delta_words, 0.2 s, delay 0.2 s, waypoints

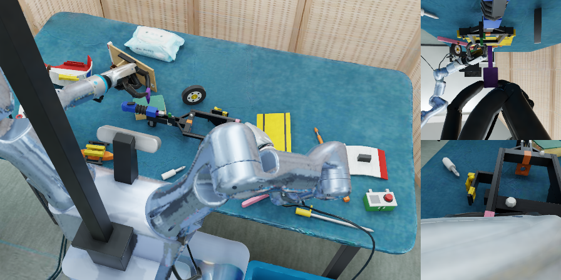R 66 1022 736, -89 46 7, 8 -1 100, 4, tips -3 102 102, -23 107 135, -25 80 84, -39 82 69, -57 80 62. L -173 897 838, 92 36 -15, 16 0 99, 19, tips 24 95 111, 55 111 138, 46 80 85, 53 84 62, 67 80 48. Camera 1058, 1 80 59, 100 -1 0

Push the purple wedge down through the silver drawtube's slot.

R right 0 tipaway 0 close 4t499500501i500500500 L right 15 down 6 near 2 ccw 1 close 19t500500500i500499500
